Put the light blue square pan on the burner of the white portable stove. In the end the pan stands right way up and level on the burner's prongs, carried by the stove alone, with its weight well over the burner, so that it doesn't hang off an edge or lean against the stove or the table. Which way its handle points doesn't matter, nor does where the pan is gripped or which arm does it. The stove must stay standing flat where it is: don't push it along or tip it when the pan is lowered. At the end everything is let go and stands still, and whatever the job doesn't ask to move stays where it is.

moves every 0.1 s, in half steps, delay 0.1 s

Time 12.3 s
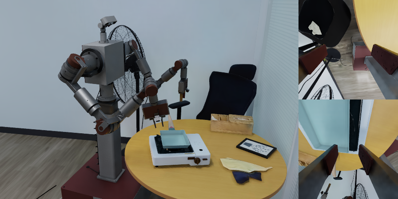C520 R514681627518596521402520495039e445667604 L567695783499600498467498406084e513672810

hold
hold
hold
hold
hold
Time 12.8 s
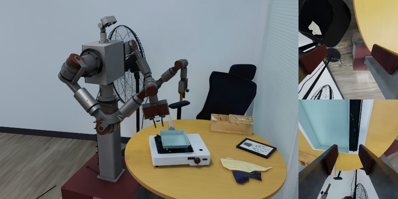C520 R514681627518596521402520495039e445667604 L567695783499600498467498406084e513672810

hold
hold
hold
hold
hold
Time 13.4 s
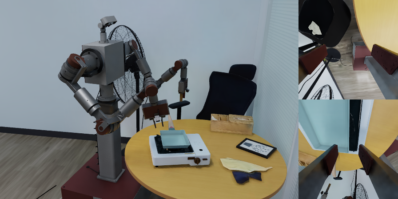C520 R514681627518596521402520495039e445667604 L567695783499600498467498406084e513672810

done
